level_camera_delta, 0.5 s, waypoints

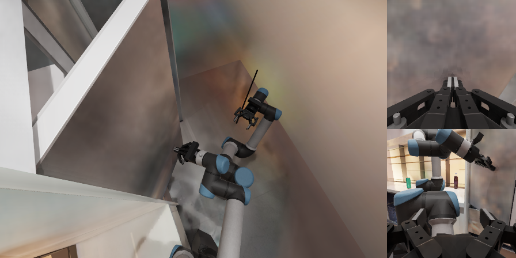R 295 1053 469, -59 0 -81, -81 1 59, 83. L -89 977 282, -78 50 39, 45 0 90, 1. Camera 1546, 0 92 38, 100 0 0

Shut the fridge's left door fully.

R500500500500500500501 L462500515500489500499
